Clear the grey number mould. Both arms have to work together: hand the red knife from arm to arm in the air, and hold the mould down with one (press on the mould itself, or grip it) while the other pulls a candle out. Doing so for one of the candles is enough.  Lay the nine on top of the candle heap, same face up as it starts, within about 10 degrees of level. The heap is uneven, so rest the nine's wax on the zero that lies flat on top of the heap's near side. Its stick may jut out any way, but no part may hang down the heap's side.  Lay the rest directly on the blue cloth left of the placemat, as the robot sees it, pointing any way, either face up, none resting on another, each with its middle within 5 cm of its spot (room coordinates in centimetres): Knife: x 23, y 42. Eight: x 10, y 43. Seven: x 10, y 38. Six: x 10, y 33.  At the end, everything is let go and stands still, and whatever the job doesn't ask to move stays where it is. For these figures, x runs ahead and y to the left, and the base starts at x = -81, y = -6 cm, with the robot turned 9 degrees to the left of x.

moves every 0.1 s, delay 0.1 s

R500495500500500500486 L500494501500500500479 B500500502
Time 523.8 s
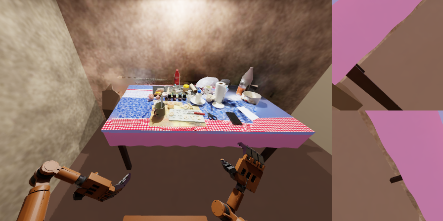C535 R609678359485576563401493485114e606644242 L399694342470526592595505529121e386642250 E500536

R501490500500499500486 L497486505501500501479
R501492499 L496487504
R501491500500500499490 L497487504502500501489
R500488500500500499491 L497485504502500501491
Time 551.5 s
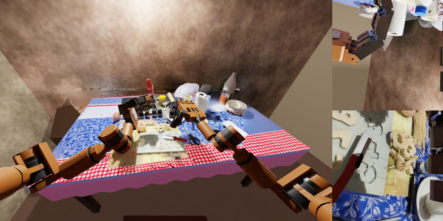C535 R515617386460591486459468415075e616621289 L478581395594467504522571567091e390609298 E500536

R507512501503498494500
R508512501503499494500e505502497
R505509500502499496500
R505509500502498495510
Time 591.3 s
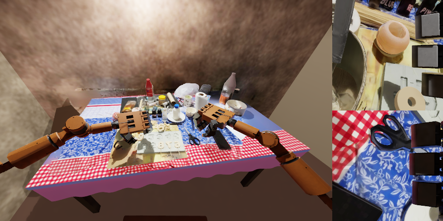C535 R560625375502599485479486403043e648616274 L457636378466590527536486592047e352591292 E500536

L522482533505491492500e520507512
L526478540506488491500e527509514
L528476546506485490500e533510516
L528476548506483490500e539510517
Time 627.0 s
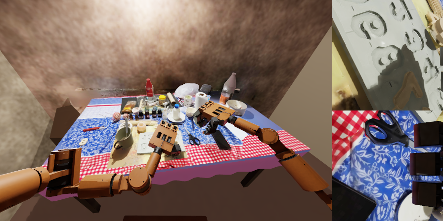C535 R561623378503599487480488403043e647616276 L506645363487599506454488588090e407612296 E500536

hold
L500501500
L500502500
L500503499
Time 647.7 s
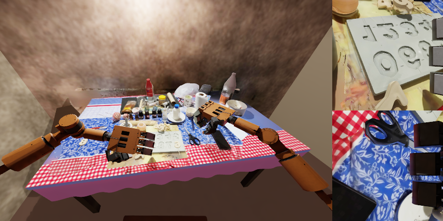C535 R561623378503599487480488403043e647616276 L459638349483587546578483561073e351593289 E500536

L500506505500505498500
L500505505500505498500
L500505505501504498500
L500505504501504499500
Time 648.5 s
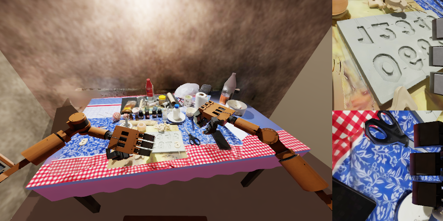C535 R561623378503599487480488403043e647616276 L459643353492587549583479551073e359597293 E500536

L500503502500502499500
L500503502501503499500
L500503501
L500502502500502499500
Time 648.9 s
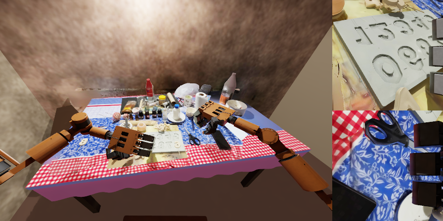C535 R561623378503599487480488403043e647616276 L459644354495586551585477548073e361597295 E500536

L500502502
L500502500
L500502499
L500502499
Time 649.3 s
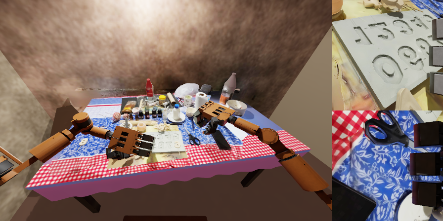C535 R561623378503599487480488403043e647616276 L459645354497586551585476546073e363598296 E500536

L500502499
L499503500
L500503500
L500503499
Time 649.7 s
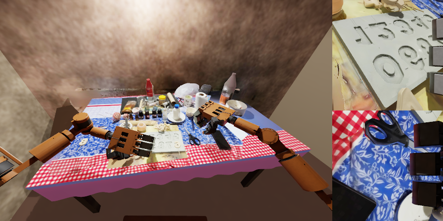C535 R561623378503599487480488403043e647616276 L459645354497586551585476546073e363598295 E500536

L500502499
L500502500
L500503500
L500502499
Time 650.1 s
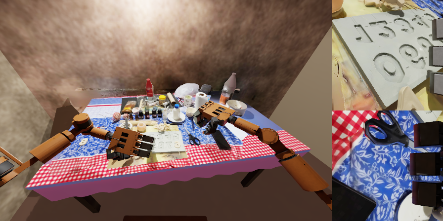C535 R561623378503599487480488403043e647616276 L459646354497586551585476546073e363598295 E500536

hold
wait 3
L500504500
L500507501
L500507500
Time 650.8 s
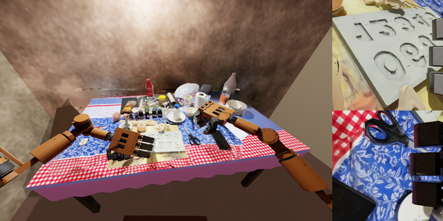C535 R561623378503599487480488403043e647616276 L459647354497586551585476546073e363599295 E500536

L500505500
L501503499
L502502498
L502502498500500501494
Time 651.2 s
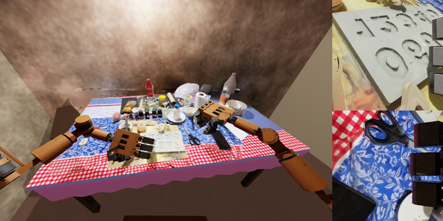C535 R561623378503599487480488403043e647616276 L459649354497586551585476546073e364599295 E500536

L502502498500500501494
L501502500500500500495
L500502500500500500493
L499501500500500500495
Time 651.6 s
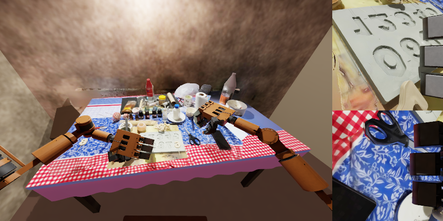C535 R561623378503599487480488403043e647616276 L460650353496586551585476546059e364600295 E500536

L500501500500500500493
L500501500500500500495
L500500500500500500495
hold
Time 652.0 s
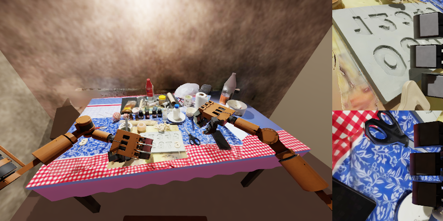C535 R561623378503599487480488403043e647616276 L460650353496586551585476546046e364600295 E500536

hold
L500498501
L501495501
L501493501
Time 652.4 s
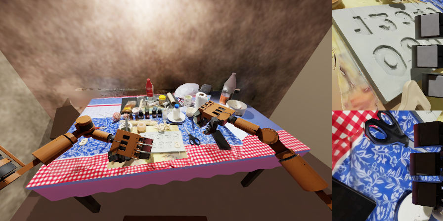C535 R561623378503599487480488403043e647616276 L460650353496586551585476546047e364600295 E500536

L500493500
L500491500
L500489500
L500493501
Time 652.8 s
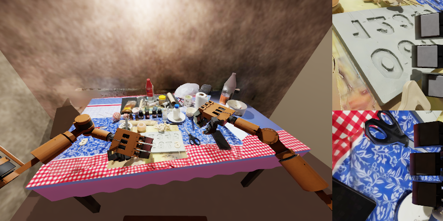C535 R561623378503599487480488403043e647616276 L460648353496586551586477546047e364599295 E500536

L500498501
hold
hold
L500495499
L500492499
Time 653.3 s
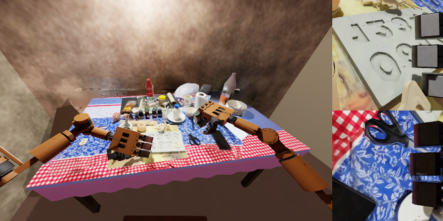C535 R561623378503599487480488403043e647616276 L460646353496586551586477546047e363598295 E500536

L500489500
L500486501
L500488501
L500495500
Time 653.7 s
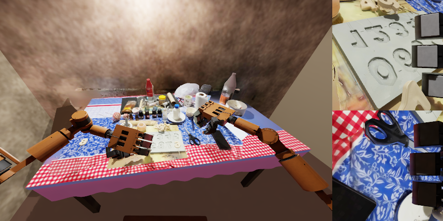C535 R561623378503599487480488403043e647616276 L460642353496586551586477546047e362597296 E500536

hold
hold
hold
L496494502500497499500e494499497
L485477507499493498500e482494490
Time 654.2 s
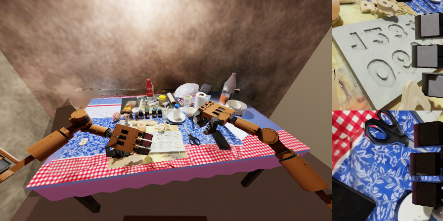C535 R561623378503599487480488403043e647616276 L460640353496586551585477547047e360595295 E500536

L473456510497488496500e469487483
L465440507496484495500e458480475
L462433498496483495500e453475468
L466433488496485496500e456471466
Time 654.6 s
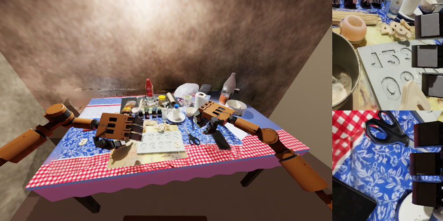C535 R561623378503599487480488403043e647616276 L450623356493588546576475561047e349591289 E500536

L473442481496489497500e463471467
L481457480496492498500e473475473
L490476486497495499500e484485482
L497491494e494495493
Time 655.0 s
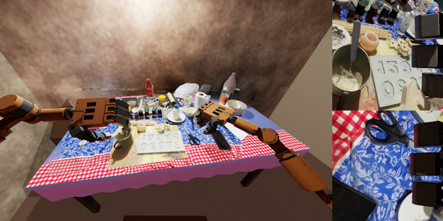C535 R561623378503599487480488403043e647616276 L439598349490592538562476574047e333579276 E500536

L499499499
hold
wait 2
L497502504500498499500e499502498
L490508517498493497500e499507495
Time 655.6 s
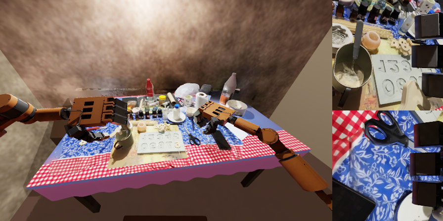C535 R561623378503599487480488403043e647616276 L438596348490592537561476576047e332579274 E500536

L479517532496486495500e499513491
L465528543495480494500e498519485
L450540548494475494500e498522480
L436553547493472496500e497522476
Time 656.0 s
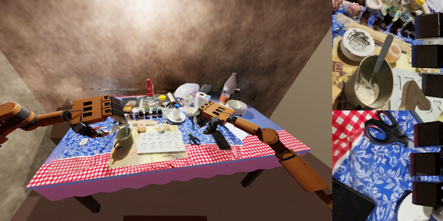C535 R561623378503599487480488403043e647616276 L426605363489595530539477589047e331584269 E500536

L424563541492470498500e497520474
L417566531492470500500e497517474
L417567517491473502500e498514475
L425559506492478503500e498511478
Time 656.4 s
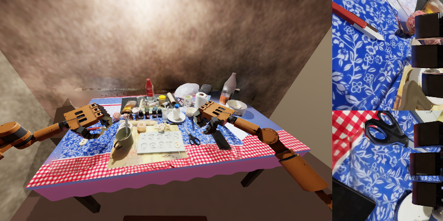C535 R561623378503599487480488403043e647616276 L393631379481597513497487599047e330592259 E500536

L439546500494483504500e498507483
L464528497496490503500e499504489
L487511498498496501500e500502496
L498503499
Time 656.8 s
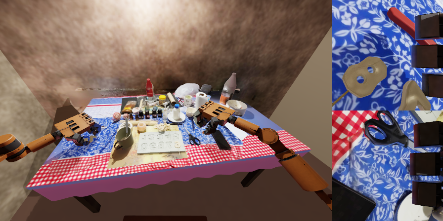C535 R561623378503599487480488403043e647616276 L371647379475597500476494597047e330595252 E500536

hold
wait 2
L499506498
L498511497499500501500
L499510498
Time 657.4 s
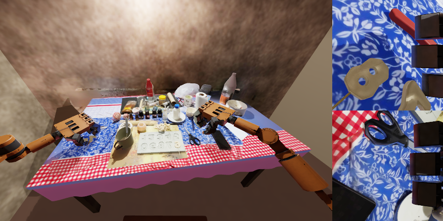C535 R561623378503599487480488403043e647616276 L371648379474597500475494597047e330596252 E500536

L500508500
L500505500
L500503500
L500501500500500500508
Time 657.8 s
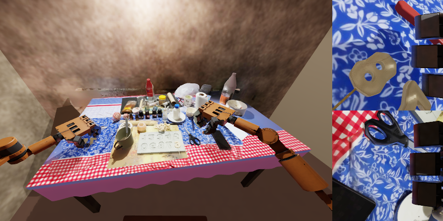C535 R561623378503599487480488403043e647616276 L371652379474597499475495597047e331597252 E500536

L500500500500500500508
hold
hold
hold
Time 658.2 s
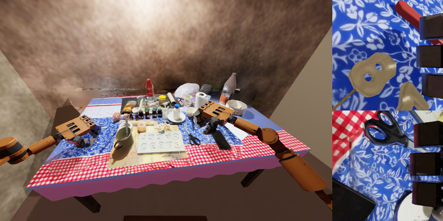C535 R561623378503599487480488403043e647616276 L371652379474597499475494597053e331597252 E500536

L500500500500500500510
L501499500500500499510
L501496501500500499509
L500494501500500500508
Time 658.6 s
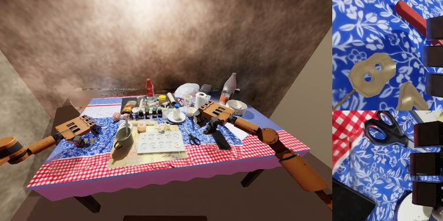C535 R561623378503599487480488403043e647616276 L371651379475597499475494597066e331597252 E500536

L500490501500500500508
L500486501500500500508
L500490500
L499491500500499500515
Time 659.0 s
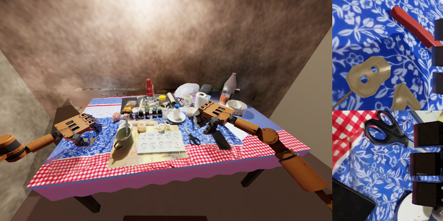C535 R561623378503599487480488403043e647616276 L371648379474597499476494597077e329594252 E500536

L500487500500500500514
L500486500
L500486501
L500491501
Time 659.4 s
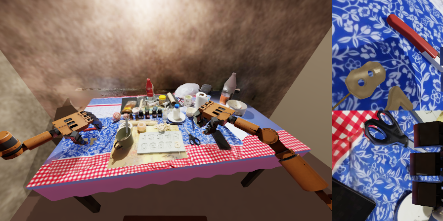C535 R561623378503599487480488403043e647616276 L371643379474597499476495597091e327591252 E500536

L500496500
hold
hold
hold
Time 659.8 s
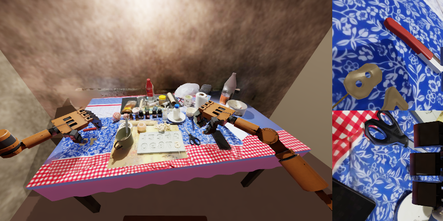C535 R561623378503599487480488403043e647616276 L371641379474597499476494597091e327589252 E500536

hold
L501499502501499499500e501502500
L505495507502498498500e502504502
L511490513503496496500e504507505
L517485519504494495500e507510508
L523480524505493493500e509512512
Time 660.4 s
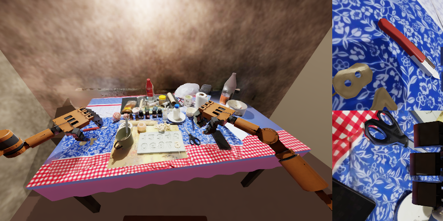C535 R561623378503599487480488403043e647616276 L373639382477597501472493596091e328591253 E500536

L528476527505492492500e511513515
L534472527505491490500e514513519
L538468528505490490500e516513522
L544466525503491489500e518511527
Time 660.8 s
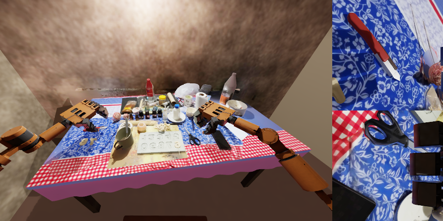C535 R561623378503599487480488403043e647616276 L386628395489599507458489590091e333597261 E500536

L548464521502493491500e520508530
L552461517501493492500e522505533
L560463509499495491500e524502535
L560464504498496493500e525499536
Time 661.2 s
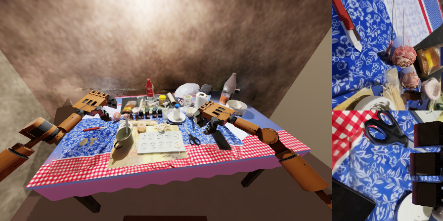C535 R561623378503599487480488403043e647616276 L404615402501600508448494585091e341600272 E500536

L561465496497498495500e526495536
L561467489497500497500e526491535
L560470483496501499500e526487534
L555473478496502502500e526484533
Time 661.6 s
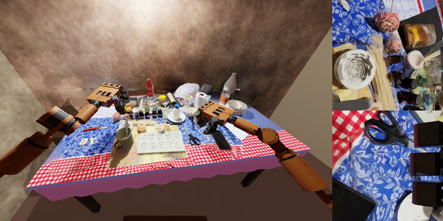C535 R561623378503599487480488403043e647616276 L431601401507600504444501583091e352598287 E500536

L550477474496502503500e525482529
L543481472497502504500e523482526
L535485473497502505500e520482521
L528488475498502505500e518483518
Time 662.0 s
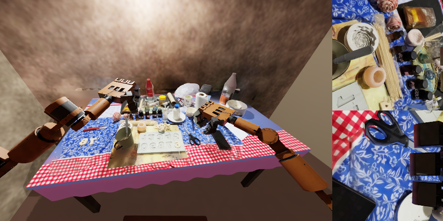C535 R561623378503599487480488403043e647616276 L452591391503600498447503584091e363591300 E500536

L522492478499502505500e514486513
L514495484499502504500e510490509
L508496491e506494505
L503498497e503497502
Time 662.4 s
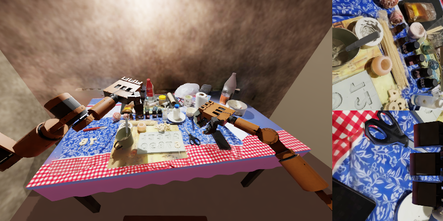C535 R561623378503599487480488403043e647616276 L462587381495600495449502586091e369585306 E500536

hold
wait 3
L503504501e504501501
L509515504498499500500e511506502
L518528507497498500500e521513503
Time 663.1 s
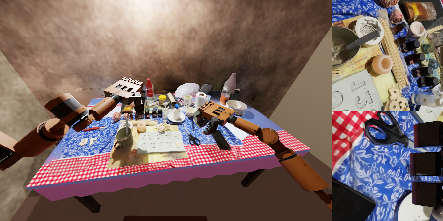C535 R561623378503599487480488403043e647616276 L463588381495600495449502586091e371586306 E500536

L528541508497497500500e530520502
L536551506497497500500e538525500
L544558501498498501500e544527497
L550560494500499503500e548528494
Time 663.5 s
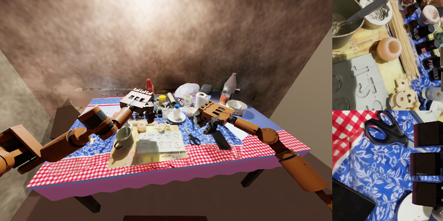C535 R561623378503599487480488403043e647616276 L474604384496599490446506584091e381593307 E500536

L553557488502500504500e550527490
L558550480503502504500e552525486
L559542474505504504500e550522483
L556532472507505503500e545518481
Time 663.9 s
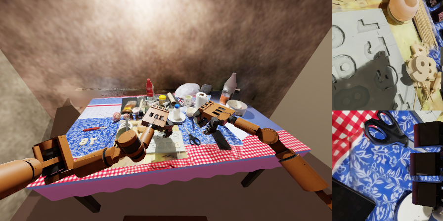C535 R561623378503599487480488403043e647616276 L499630378490599493446501584091e405605302 E500536

L552521471508505502500e540513482
L545512473507505502500e534509484
L534506479506504501500e525506487
L521502487503503500500e515504492
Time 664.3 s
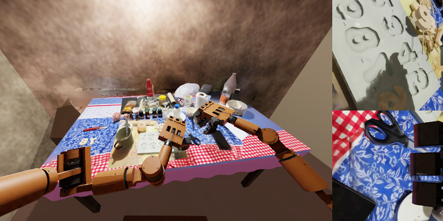C535 R561623378503599487480488403043e647616276 L518639367487599503452491587091e420610295 E500536

L508500495e505501497
hold
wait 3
L497503499
L495506498500498500500
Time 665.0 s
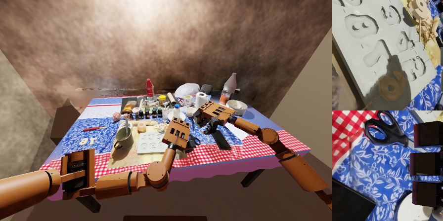C535 R561623378503599487480488403043e647616276 L523639364487599506454489588091e423611293 E500536

L494507499
L495506499
L497503499500499500500
L497504499
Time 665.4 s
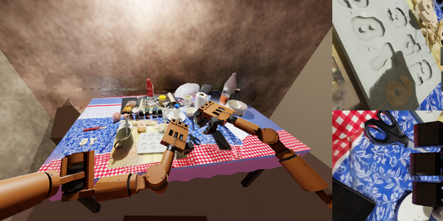C535 R561623378503599487480488403043e647616276 L521641364487599506452489587091e422612293 E500536

L497505499
L497504499
L497504500
L497504500e498506494
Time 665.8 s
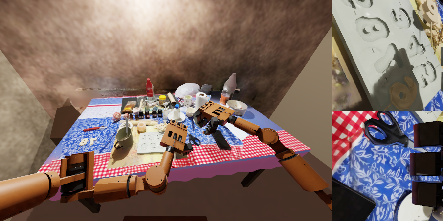C535 R561623378503599487480488403043e647616276 L520643363487599506452489587091e422613292 E500536

L498503499e498506494
L499503499
L500503500
L500503500
